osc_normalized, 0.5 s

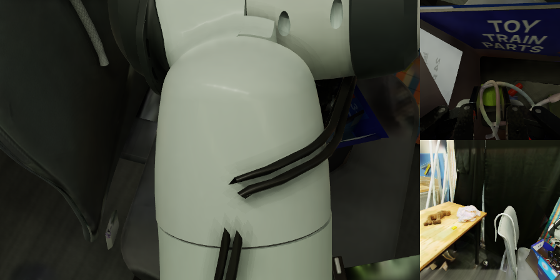R 461 -159 -222, -28 31 -91, 92 35 -17, 30. Camera 0 23 810, 40 -5 -91, -14 -99 -1

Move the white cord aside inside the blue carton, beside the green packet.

[0.003, -0.001, -0.002, 0.005, 0.007, 0.006, 0.99]
